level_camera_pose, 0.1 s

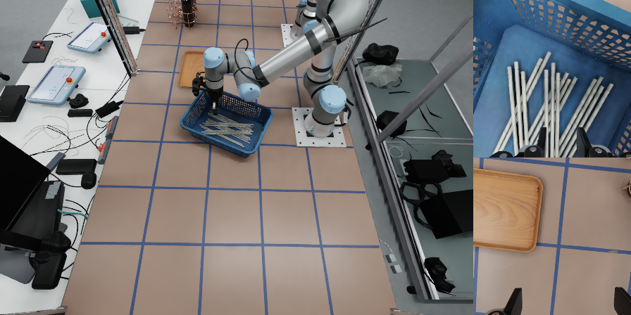R -97 696 1363, -5 100 3, -9 -3 100, 87. L -64 915 765, 0 100 0, 4 0 100, 32. Camera 1024, 4 87 48, 100 -4 0
R476674591495600503491497600087 L484729441500600500504500600032

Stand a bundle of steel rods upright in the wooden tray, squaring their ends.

R476674591495600503491497600088 L484742440500600500503500600031
